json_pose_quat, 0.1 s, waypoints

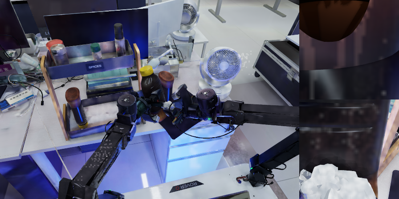R 262 22 269, 69 64 -35, 68 -73 0, 44. L 312 75 329, 70 -71 -1, 67 66 -33, 56. Camera -286 236 867, 71 -17 -69, -24 -97 0
{"right": {"position": [0.262, 0.022, 0.269], "rotation": [0.206, -0.764, -0.301, -0.531], "gripper": 0.044}, "left": {"position": [0.312, 0.075, 0.329], "rotation": [0.596, 0.161, 0.691, -0.377], "gripper": 0.056}}

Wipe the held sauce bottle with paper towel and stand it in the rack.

{"right": {"position": [0.261, 0.024, 0.272], "rotation": [0.215, -0.758, -0.304, -0.536], "gripper": 0.000}, "left": {"position": [0.310, 0.072, 0.328], "rotation": [0.587, 0.158, 0.692, -0.389], "gripper": 0.016}}
